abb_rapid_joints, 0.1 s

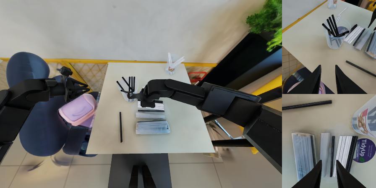R joints -44 23 77 -98 -48 22 75, 429 -2 168, -1 24 -97, 100 3 0, 25. L joints -4 -47 4 101 55 -47 -48, 470 292 270, 48 -62 -62, -79 -61 -1, 25. Torso joints 0. Base. Camera 219 25 654, 50 -2 -87, 0 -100 3
T_ROB_R: MoveAbsJ [-44.4,23.5,77.0,-98.4,-47.7,21.5,75.0], vmax, fine, tool0;
T_ROB_R: g_MoveTo 25.1;
T_ROB_L: MoveAbsJ [-3.6,-47.2,4.3,101.2,55.0,-46.8,-48.3], vmax, fine, tool0;
T_ROB_L: g_MoveTo 25.5;
Set_torso [0.0];
Set_base [0.0,0.0,0.0];

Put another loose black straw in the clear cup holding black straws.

T_ROB_R: MoveAbsJ [-44.6,22.3,80.7,-94.7,-46.1,21.1,73.1], vmax, fine, tool0;
T_ROB_R: g_MoveTo 25.6;
T_ROB_L: g_MoveTo 25.8;
